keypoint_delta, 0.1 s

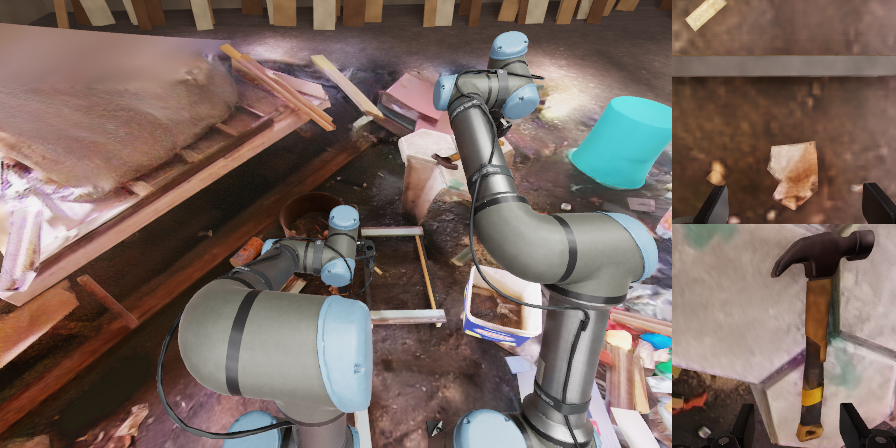R 464 572 866, 21 94 28, -44 -17 88, 60. L 4 888 521, 0 100 0, 3 0 -100, 87. Camera 946, -1 76 65, 100 2 0

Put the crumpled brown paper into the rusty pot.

R500500500502501496498499504 L499502501501500499501501499
